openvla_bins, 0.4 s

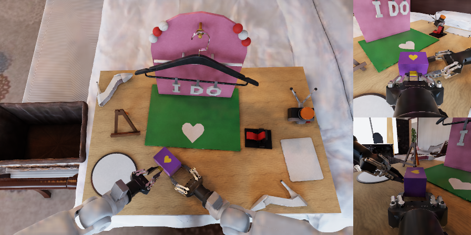R -5 213 992, -67 -44 60, 69 -67 28, 62. L -70 205 969, 60 -29 75, 70 64 -31, 22. Camera 1077, -2 -41 -91

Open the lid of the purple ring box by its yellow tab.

128 128 128 128 128 128 125 130 122 117 124 126 130 26
